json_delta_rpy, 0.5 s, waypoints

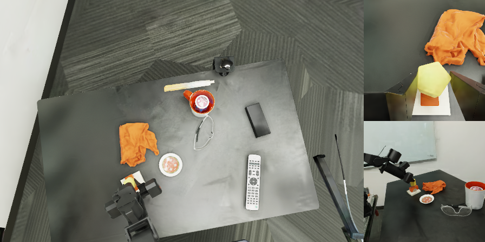R 307 77 98, 68 18 -71, 26 -97 0, 35. Camera 301 -119 1211, 16 -3 -99, -22 -97 -1

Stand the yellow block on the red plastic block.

{"arm": {"position": {"x": 0.1, "y": 0.0, "z": -14.0}, "rotation": {"roll": 0.0, "pitch": 0.2, "yaw": -0.1}, "grip": 0.70}}
